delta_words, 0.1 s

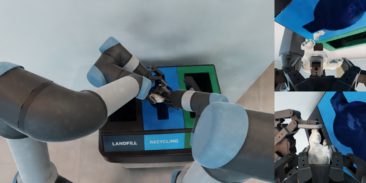R 68 901 417, -67 62 42, 54 79 -30, 40. L 76 889 421, 70 57 -43, 53 0 85, 85. Camera 1007, -2 90 44, 100 2 0

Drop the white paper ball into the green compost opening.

R right 0 tipaway 0 close 39 L right 0 open 1
